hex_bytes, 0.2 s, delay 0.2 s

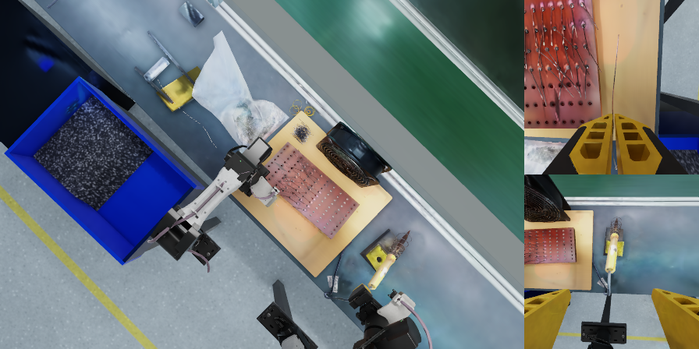R 314 1117 -277, 30 89 35, 73 1 -68, 94. L -4 1318 43, 28 93 -24, -70 2 -72, 1. Camera 1415, 0 100 6, 100 0 0

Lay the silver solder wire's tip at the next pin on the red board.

8008008008008008000008207088608168707A7FFF
